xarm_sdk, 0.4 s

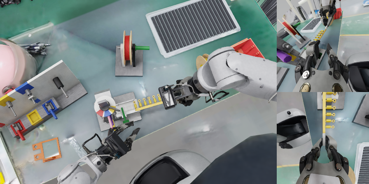R 293 -210 87, 18 46 -87, 93 -36 0, 9. L 300 -40 97, 11 -98 -14, -96 -7 -26, 20. Camera 224 2 891, 20 -16 -97, -62 -78 0
right.set_servo_cartesian([293.4, -210.0, 86.8, 180.0, -29.6, 68.7])
right.set_gripper_position(62)
left.set_servo_cartesian([300.0, -39.8, 97.1, -117.8, -73.1, -147.1])
left.set_gripper_position(139)

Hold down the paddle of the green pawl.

right.set_servo_cartesian([299.3, -199.3, 87.6, 179.7, -29.7, 68.7])
right.set_gripper_position(0)
left.set_servo_cartesian([299.8, -39.8, 96.9, -118.0, -73.1, -146.9])
left.set_gripper_position(141)
